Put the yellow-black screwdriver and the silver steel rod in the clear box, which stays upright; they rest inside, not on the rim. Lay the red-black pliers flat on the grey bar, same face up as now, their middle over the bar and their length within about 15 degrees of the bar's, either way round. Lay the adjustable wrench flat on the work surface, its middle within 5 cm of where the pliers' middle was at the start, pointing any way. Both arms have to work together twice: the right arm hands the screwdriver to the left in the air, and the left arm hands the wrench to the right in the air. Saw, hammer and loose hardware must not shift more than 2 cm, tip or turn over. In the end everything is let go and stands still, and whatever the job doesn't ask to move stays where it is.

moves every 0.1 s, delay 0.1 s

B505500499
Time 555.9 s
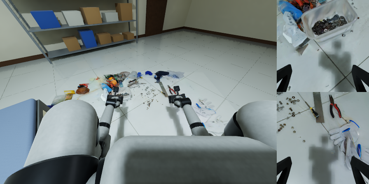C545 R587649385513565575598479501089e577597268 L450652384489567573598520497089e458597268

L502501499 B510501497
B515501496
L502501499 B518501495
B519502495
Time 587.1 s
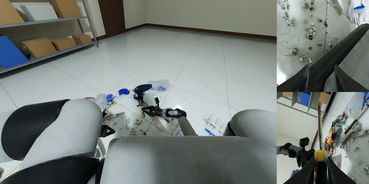C545 R504641341402498521505594534019e567611254 L459652307580558515559427466040e405547256

L527495516501499487500
L529495519501498484500
L524496516502498487500
L528495514501498487505
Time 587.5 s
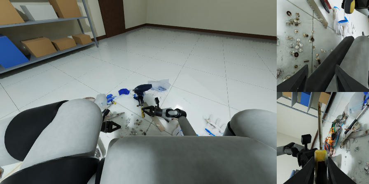C545 R504641341402498521505594534019e567611254 L470650313589542518546418466040e407556256

L529494518501497485505
L524494518502497487500
L528493516502498486500
L527494517501498486500
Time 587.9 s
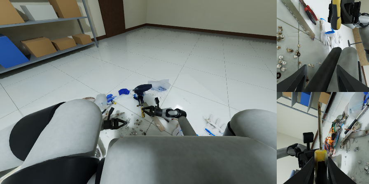C545 R504641341402498521505594534019e567611254 L479648318594526522532411467044e409565256

L524495518501498488500
L517495510501499492500
L512497508501499494506
L511497509501499494506
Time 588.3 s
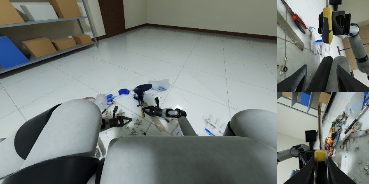C545 R504641341402498521505594534019e567611254 L486646323596514524522408466046e413573257

L512497510501499493500
L513495508501499493500
L509497507500499495500
L507497506500499496500
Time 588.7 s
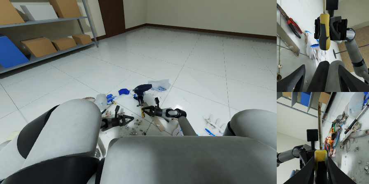C545 R504641341402498521505594534019e567611254 L490646325596507526516407467049e415577257

L507497506501500497500
L507497507501500496500
L507498507501500496500
L505498505
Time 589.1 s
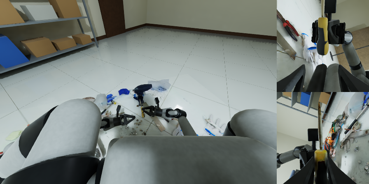C545 R504641341402498521505594534019e567611254 L493645327596502527511406467049e416579258

L503498503
L500499502
L500499502
L500499502
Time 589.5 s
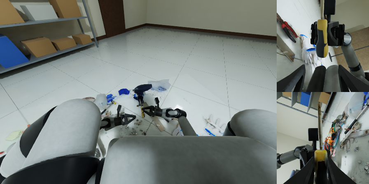C545 R504641341402498521505594534019e567611254 L493645328596501527511406466049e417580258

hold
hold
hold
hold
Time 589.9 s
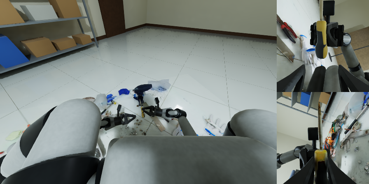C545 R504641341402498521505594534019e567611254 L493644328596501526510407466049e417581258

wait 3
L512502502
L522503504
L526504504
L517504501
L513505500
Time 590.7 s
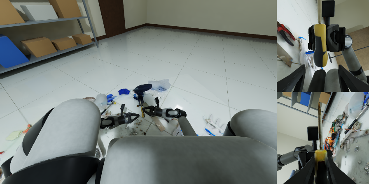C545 R504641341402498521505594534019e567611254 L501644330596500526509407465049e420584259

L512505501
L512504501
L511503500
L509504500
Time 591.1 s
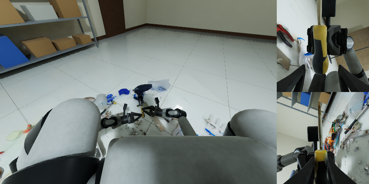C545 R504641341402498521505594534019e567611254 L504645331596500527510407465049e422586259

L506504499
L506504499
L507505500
L508504500
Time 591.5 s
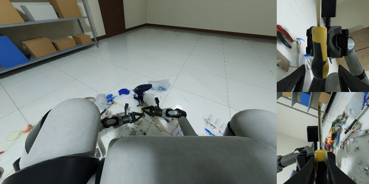C545 R504641341402498521505594534019e567611254 L507645331596500527510407465049e423587260

L505504499499500501460
L502504498499500501460
L501504498499500501465
R500502501 L502503497499500500473
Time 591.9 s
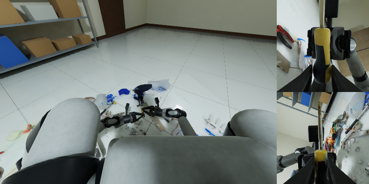C545 R504641341402497521504594534019e567611254 L507645332596501527510407465028e423587260

L502503497499500500474
L502502497499500500474
L501502498
L501503498
L501503498
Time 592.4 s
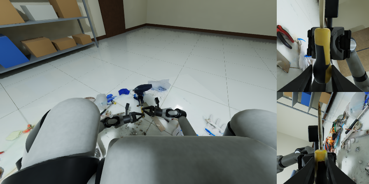C545 R504641341402497521504594534019e567611254 L508645332596501527511407466028e423587260

L501502499
L500502499
L500502499
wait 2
R500501500500501500527
R500501500500501500527
R499500500500500500523
R499500499500500501505 L499498503
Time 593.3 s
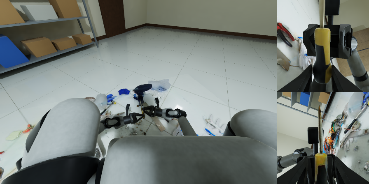C545 R504642341402498521506594534044e567611254 L508646330596502527511406467028e423587260

R500500499 L498498504
L499499503
L499500503
R512502499500500499500 L485500497501500501490
R525504498501500497500 L470501491501501503490
R535506497501499495500 L461503488501501504490
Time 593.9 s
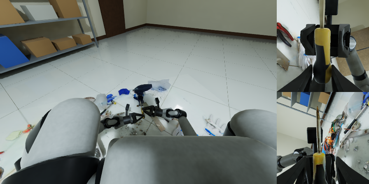C545 R508642341402499522507593535044e568611253 L504645329597502525511407466028e421586259

R523505496500499496500 L474505492
R514505501500499494506 L479503488500502505490
R512506505501499491506 L477502484501503508490
R515510507502499487500 L467506479501504512490
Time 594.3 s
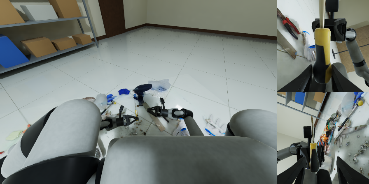C545 R516644341403507521514592536048e573610253 L494646324597509523517408465028e416578257

R510508504501499491500 L477507486500502509490
R510507504501499492500 L480507485500503509490
R513510505501499489500 L478506481501504511490
R515512506501499486500 L470508477501505513490
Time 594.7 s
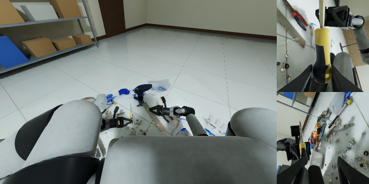C545 R520647343404519521526589538049e576608255 L485647318596522519527411462027e410569256

R514510507501499486507 L466510478500504514490
R514511507501499486507 L469509476500505514490
R514510506502499487505 L471508478501505513490
R515510506502499487505 L469508479501504513490
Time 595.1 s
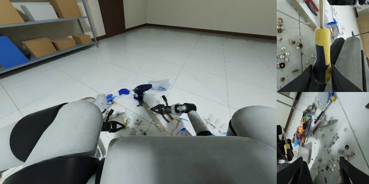C545 R525651346409536521541582540055e579607257 L472650310591539513541418459027e407557255

R515511506501499486500 L469507478501504514490
R515510506501499487500 L471507479500504513490
R514509507502499487500 L470507480500505513490
R516510507502499486500 L469507479501505514490
